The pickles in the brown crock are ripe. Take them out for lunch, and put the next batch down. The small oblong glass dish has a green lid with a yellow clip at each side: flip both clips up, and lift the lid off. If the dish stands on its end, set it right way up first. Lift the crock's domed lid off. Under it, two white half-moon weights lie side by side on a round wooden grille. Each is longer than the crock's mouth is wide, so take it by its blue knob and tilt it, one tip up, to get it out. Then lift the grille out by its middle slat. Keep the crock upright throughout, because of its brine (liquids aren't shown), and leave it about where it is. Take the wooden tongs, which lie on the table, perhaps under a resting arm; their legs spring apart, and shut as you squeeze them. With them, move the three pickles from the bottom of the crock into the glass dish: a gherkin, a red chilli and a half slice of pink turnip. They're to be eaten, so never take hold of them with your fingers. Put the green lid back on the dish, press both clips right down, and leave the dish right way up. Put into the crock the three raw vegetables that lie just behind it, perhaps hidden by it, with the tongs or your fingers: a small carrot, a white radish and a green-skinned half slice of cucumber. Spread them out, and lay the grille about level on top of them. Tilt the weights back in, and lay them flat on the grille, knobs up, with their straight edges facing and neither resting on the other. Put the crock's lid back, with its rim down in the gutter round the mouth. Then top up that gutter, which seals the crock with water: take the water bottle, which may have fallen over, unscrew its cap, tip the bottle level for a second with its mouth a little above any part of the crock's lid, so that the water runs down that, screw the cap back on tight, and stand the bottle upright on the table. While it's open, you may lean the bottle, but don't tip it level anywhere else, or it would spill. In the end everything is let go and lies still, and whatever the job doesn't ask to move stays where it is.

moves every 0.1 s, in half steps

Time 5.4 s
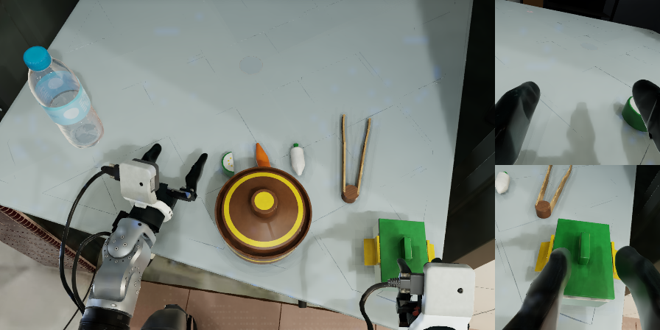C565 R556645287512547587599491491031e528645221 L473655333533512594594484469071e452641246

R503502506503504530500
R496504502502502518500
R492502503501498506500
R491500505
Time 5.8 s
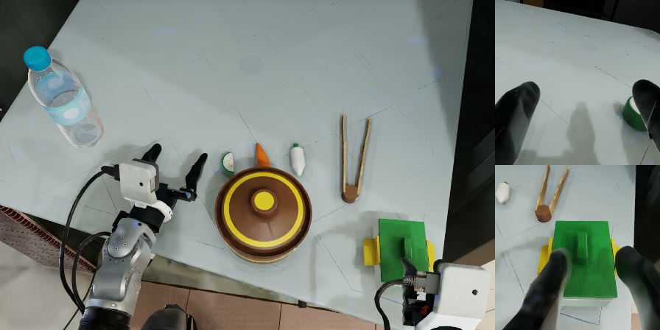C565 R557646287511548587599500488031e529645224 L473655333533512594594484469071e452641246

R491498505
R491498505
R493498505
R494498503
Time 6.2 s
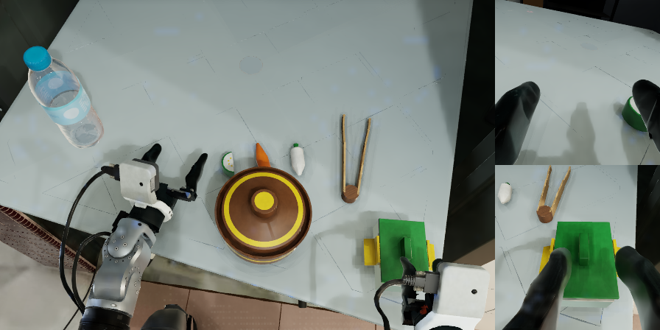C565 R557646287510547587599500489031e529645224 L473655333533512594594484469071e452641246

R496498502
hold
hold
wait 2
R499514512
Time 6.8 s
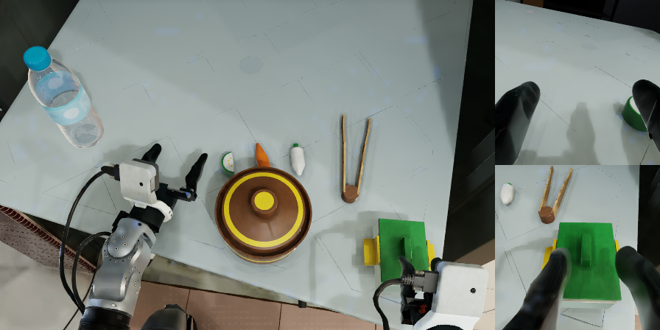C565 R556646287509547588599501489031e528645224 L473655333533512594594484469071e452641246

R497526523500498502500
R495534525
R497530523
R498524518
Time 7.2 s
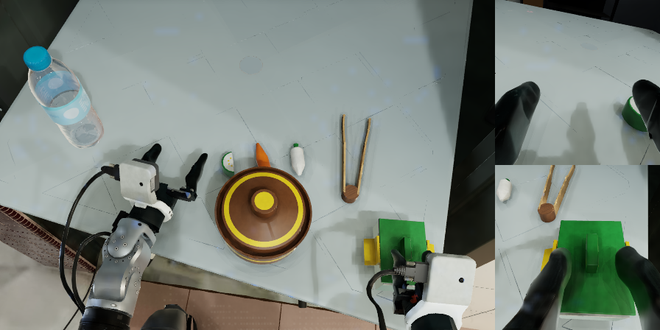C565 R555650291508548588600502490031e526645225 L473655333533512594594484469071e452641246

R500518516
R499512510e496500500 Le500500500
R499510508
R499512510
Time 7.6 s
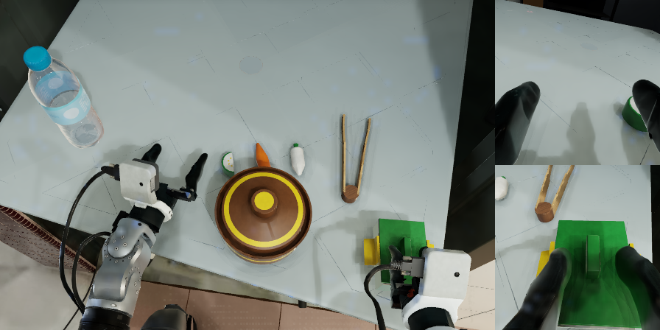C565 R556652293508548588600501490031e525646226 L473655333533512594594484469071e452641246

R499514510
R497508508e498500498 Le500500500
R497508506
R497508508
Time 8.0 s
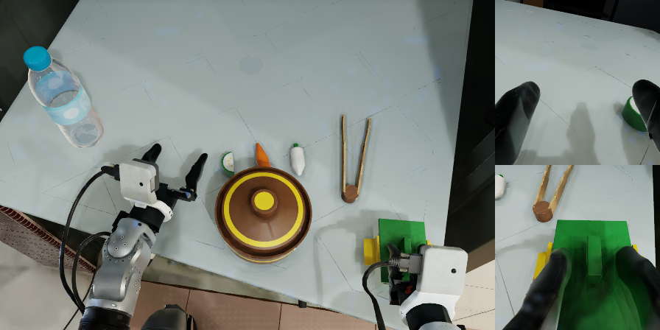C565 R556654294508548588600501490031e525646226 L473655333533512594594484469071e452641246

R499508506500498500469
R496504504500498500469
R496502502502498500484
R498500502502500500491
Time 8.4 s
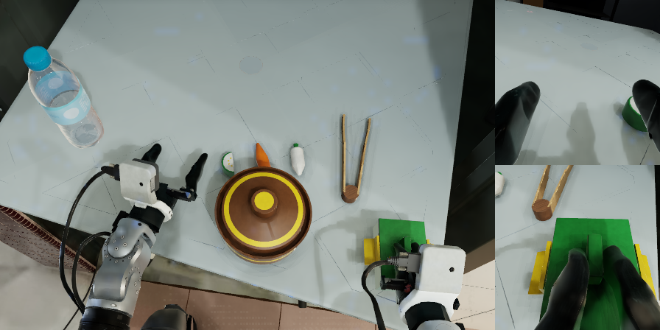C565 R556655295507548588600501491010e525646226 L473655333533512594594484469071e452641246

R498500502502500500491
R498500500500500502491
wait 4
R503500508
R510500517500502500491
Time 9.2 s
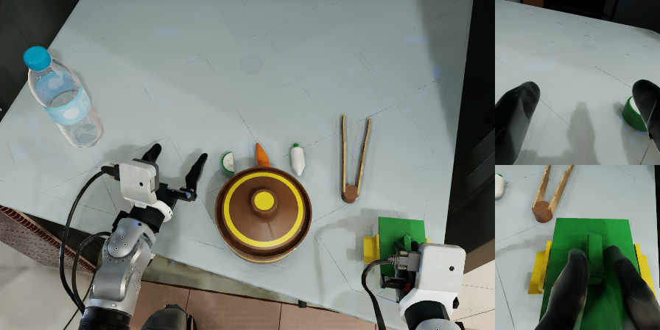C565 R556655296507547588600502491010e525646227 L473655333533512594594484469071e452641246

R514502520
R514502517500504498491
R514502513
R512502513
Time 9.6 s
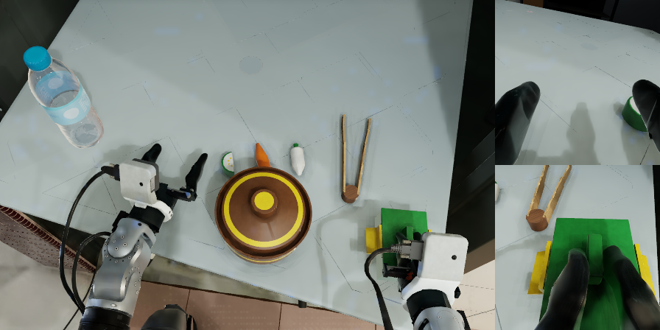C565 R557655299508547588599502490010e526645230 L473655333533512594594484469071e452641246

R512502513498504498491
R514502513
R511502509
R509502505500502498517
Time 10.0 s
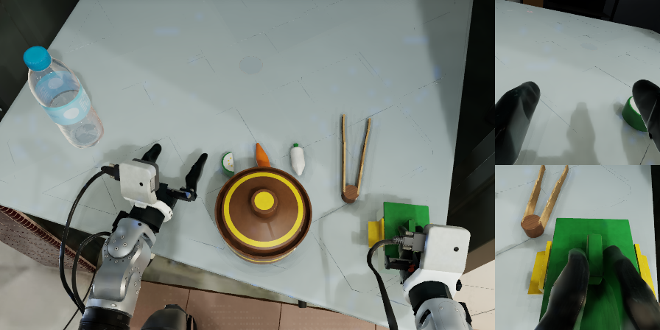C565 R558655301509547588599502489010e527645232 L473655333533512594594484469071e452641246

R506502501500502498517
R506500499500502498513
R504498500
R504498500
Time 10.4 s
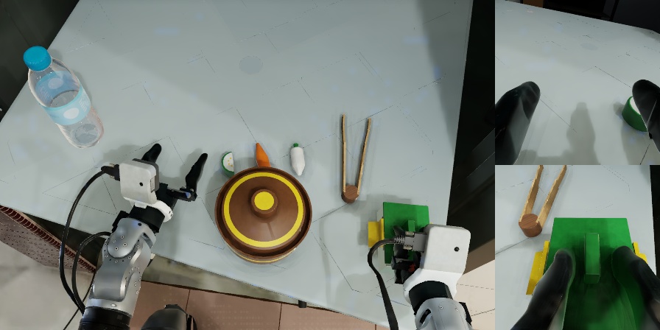C565 R559655301509547588599502488025e527645232 L473655333533512594594484469071e452641246

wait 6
R495468494502496504500
R491438489505494507500
R477432474510488521505
R463446462514482533505
